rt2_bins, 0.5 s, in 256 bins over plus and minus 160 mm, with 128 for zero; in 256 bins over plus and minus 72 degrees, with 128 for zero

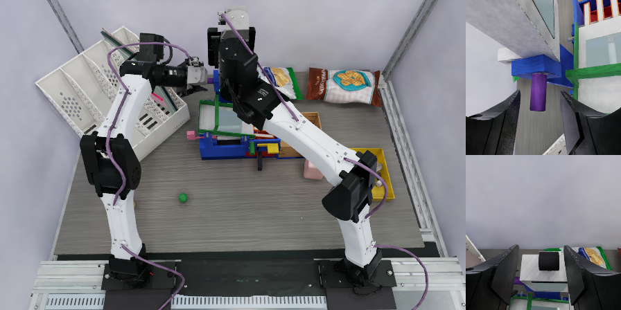R 482 38 429, 100 4 2, 4 -100 -6, 51. L 516 117 245, 28 -85 -44, -86 -1 -51, 44. Camera -140 21 964, 49 2 -87, -1 -100 -2

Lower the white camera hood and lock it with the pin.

0 127 129 128 128 128 128 102 128 128 128 128 128 128 120
